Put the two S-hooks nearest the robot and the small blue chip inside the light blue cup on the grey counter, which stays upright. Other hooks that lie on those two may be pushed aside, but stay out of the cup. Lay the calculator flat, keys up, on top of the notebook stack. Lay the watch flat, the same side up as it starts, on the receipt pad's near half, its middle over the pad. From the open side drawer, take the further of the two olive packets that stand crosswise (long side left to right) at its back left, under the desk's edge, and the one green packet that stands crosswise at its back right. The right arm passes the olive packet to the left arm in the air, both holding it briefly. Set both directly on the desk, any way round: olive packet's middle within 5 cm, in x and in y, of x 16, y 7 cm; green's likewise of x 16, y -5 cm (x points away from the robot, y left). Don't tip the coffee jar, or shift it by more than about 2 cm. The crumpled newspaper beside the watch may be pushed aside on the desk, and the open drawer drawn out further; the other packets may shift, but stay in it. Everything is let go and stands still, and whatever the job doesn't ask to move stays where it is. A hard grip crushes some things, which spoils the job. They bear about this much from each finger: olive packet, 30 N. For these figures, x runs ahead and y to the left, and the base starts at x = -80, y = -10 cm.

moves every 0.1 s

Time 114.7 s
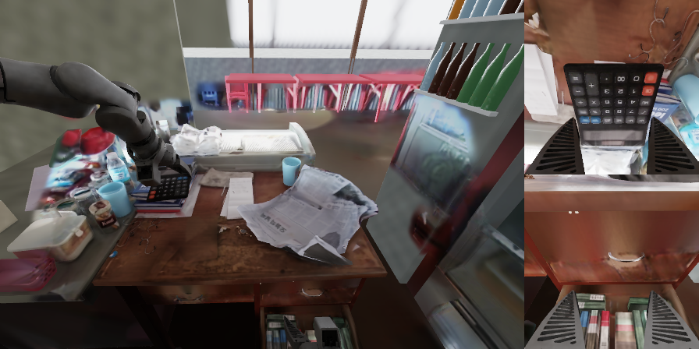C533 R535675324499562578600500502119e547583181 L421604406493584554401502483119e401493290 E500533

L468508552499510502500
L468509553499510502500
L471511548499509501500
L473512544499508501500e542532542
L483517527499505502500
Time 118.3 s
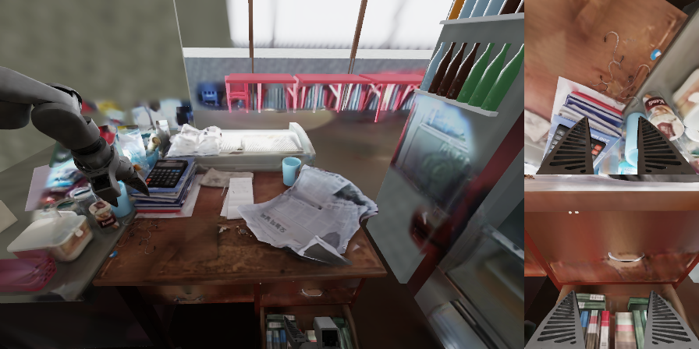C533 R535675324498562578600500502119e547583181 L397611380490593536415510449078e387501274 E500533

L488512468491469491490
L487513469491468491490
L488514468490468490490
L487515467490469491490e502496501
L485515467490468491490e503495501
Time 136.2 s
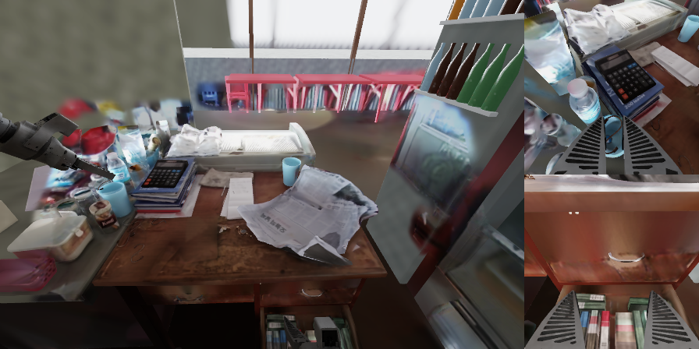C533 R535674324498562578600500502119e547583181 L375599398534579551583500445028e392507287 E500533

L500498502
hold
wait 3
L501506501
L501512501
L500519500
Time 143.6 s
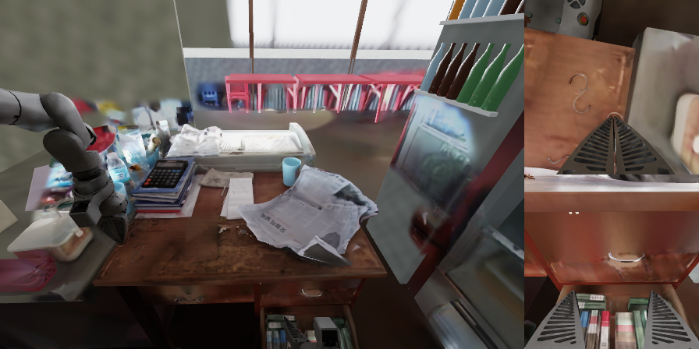C533 R535675324498562578600500502119e547583181 L391638363500600499402500481000e407506303 E500533

L510501499e505494502
L510500500e506493502
L511497501
L510495501
L502485503500500500519
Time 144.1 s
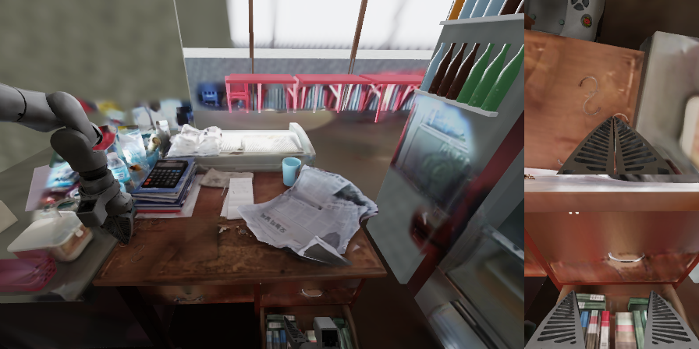C533 R535674324498562578600500502119e547583181 L395637363500600499402500481003e409504303 E500533

L497475505501500500519
L496473505500500500531
L497476505500500499521
L499487503500500499511
L498495500
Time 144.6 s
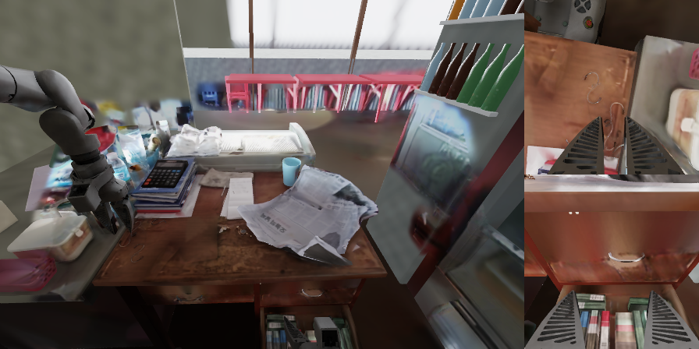C533 R535674324498562578600500502119e547583181 L394628365501600499402501480036e410500303 E500533

hold
hold
hold
hold
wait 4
L499510498500502500500
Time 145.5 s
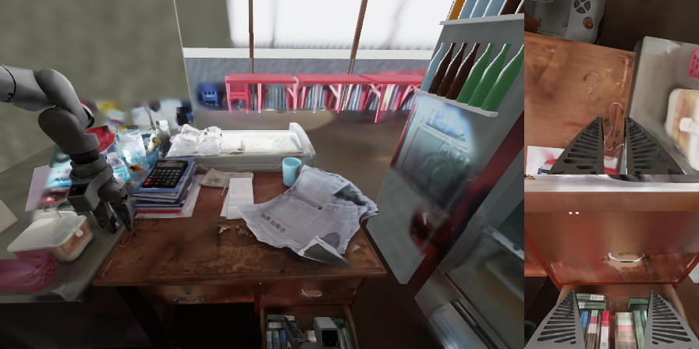C533 R535674324498562578600500502119e547583181 L393627364500600499402500481036e410501303 E500533

L498520496500504500500
L499526494500504500500
L499526494500504500500
L500517497
L501508499e503502503
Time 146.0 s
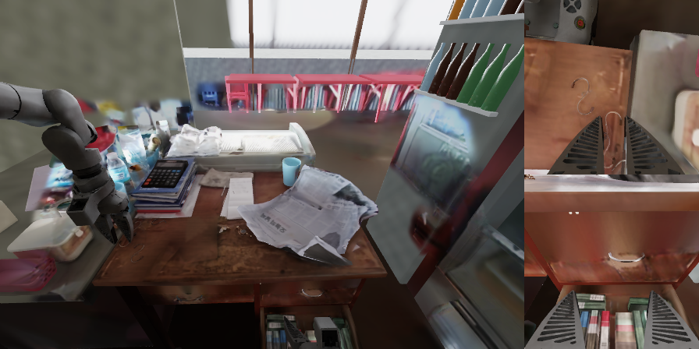C533 R535674324498562578600500502119e547583181 L392636362500600499401500487036e407503302 E500533

L501503501e504499503
L502500503
L503500503
L502500502
L502500502
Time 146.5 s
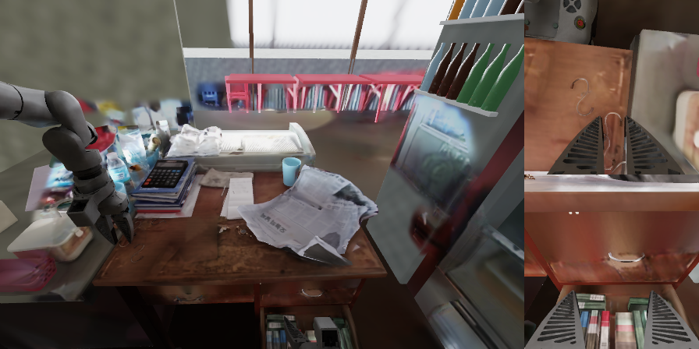C533 R535674324498562578600500502119e547583181 L392637362500600499401500487036e408503303 E500533

hold
hold
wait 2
L499502500
L499504501
L499505500
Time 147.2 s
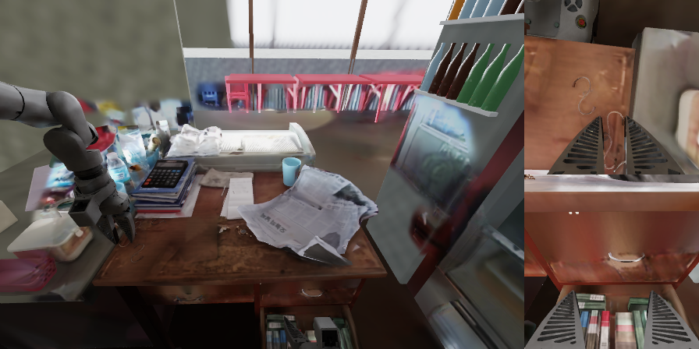C533 R535674324498562578600500502119e547583181 L393637363501600499401501487036e408504303 E500533

L498505500
L498505500
L498505500
L498503500
L498501500
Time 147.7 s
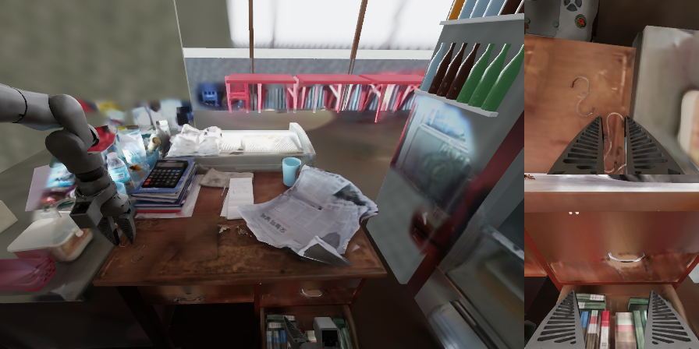C533 R535674324498562578600500502119e547583181 L393639363501600499401500487036e409504303 E500533

L498501500500500500495
L498502500500500501495
L498502500500500501495
L500501499500500500495
L500501499500500500495
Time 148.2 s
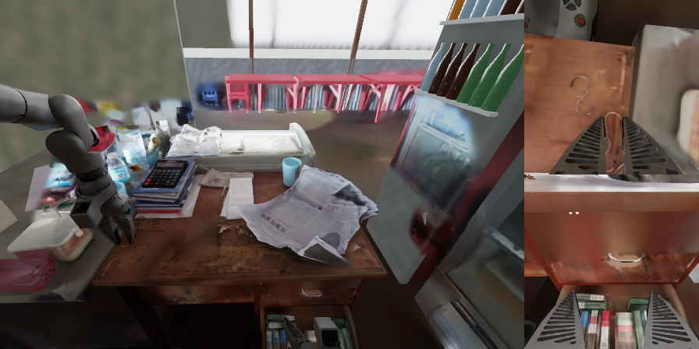C533 R535674324498562578600500502119e547583181 L392639363500600500401500487028e409504303 E500533

L499501499500500500495
L500501499499500500495
L500501499499500500495
L499501499500500500509
hold
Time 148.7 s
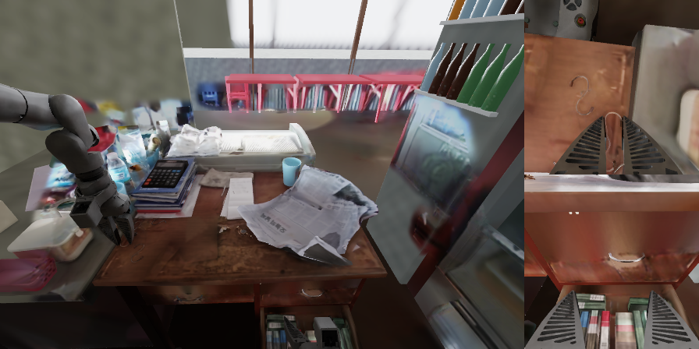C533 R535674324498562578600500502119e547583181 L392639363500600500401500486028e409505304 E500533

hold
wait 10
L500499499
L500497499
L501496491
L502497484
